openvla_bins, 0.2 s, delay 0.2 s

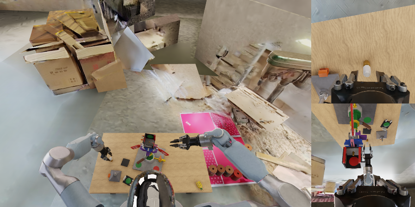R 100 256 984, -86 22 46, -18 71 -68, 22. L -377 457 1296, 23 69 69, 18 -73 66, 42. Camera 1676, 2 -68 -74

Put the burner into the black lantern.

128 128 128 128 128 128 55 128 128 128 126 128 128 0
